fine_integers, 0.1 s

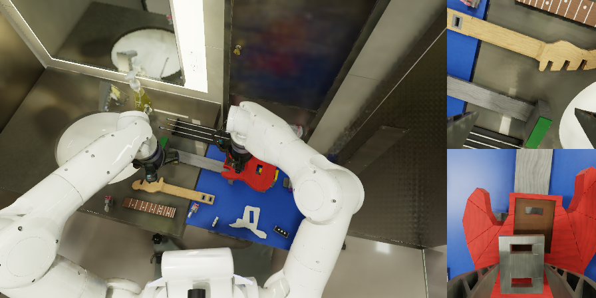R 460 -119 123, 0 0 -100, 97 -22 0, 34. L 425 153 202, 17 -2 -99, -7 100 -3, 85. Camera 40 -39 1083, 44 -2 -90, -2 -100 1
45975,-11877,12316,24572,19558,0,3386,42513,15324,20232,-1051,29714,-339,8468

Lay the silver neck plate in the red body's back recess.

46791,-11094,12089,24909,19112,4,0,42516,15332,20239,-1045,29718,-360,8560
